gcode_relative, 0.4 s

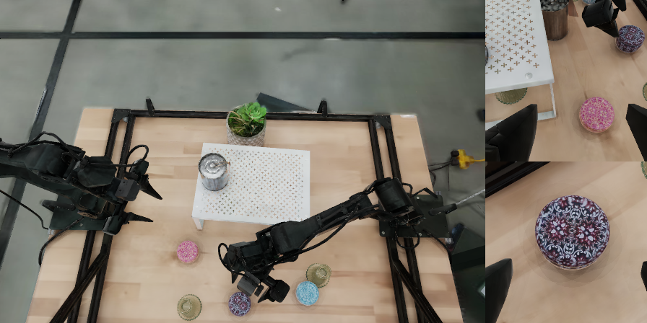R -226 6 75, -47 30 -83, 55 83 -1, 79. L -57 246 243, -19 -73 -66, -97 25 0, 56. Camera -305 20 1041, 43 1 -90, 2 -100 0

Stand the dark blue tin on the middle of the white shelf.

T1 G91 G1 X-1.7 Y2.1 Z-2.8 A-0.1 B0.1 C-0.3 S79.8
T2 G91 G1 X0.0 Y0.0 Z0.0 A0.0 B0.0 C0.0 S55.5
